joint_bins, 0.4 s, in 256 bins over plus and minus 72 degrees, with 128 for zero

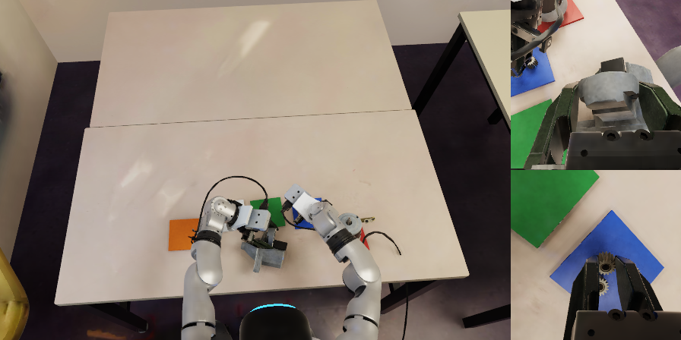R joints -72 -33 55 36 33 55 25, 415 -115 38, 46 19 -87, 69 -70 21, 15. L joints -83 16 -108 78 -88 -20 -91, 316 -18 96, -26 -78 -56, -95 33 -2, 49. Camera -18 41 1085, 48 -2 -88, -5 -100 0

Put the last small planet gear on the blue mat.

129 129 129 130 127 125 128 0 126 127 126 126 129 130 129 95
